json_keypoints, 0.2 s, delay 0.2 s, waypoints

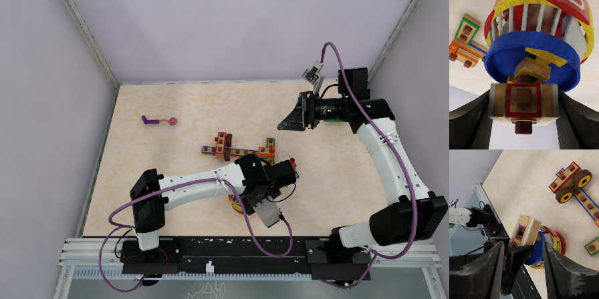R 299 -119 315, 27 89 -37, 61 -45 -65, 44. L 184 -21 146, 25 -7 -97, -51 84 -19, 63. Camera -157 25 959, 50 4 -87, 1 -100 -4
{"right": {"points": [266.6, -225.8, 359.3, 278.9, -104.5, 335.4, 318.4, -133.7, 293.9]}, "left": {"points": [154.4, -12.8, 261.8, 162.7, 14.0, 137.9, 205.3, -55.6, 153.6]}}

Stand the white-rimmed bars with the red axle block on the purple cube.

{"right": {"points": [266.8, -225.5, 361.0, 278.6, -104.3, 336.2, 318.2, -133.9, 294.5]}, "left": {"points": [153.9, -6.5, 259.8, 166.2, 16.5, 137.6, 201.6, -42.2, 149.9]}}
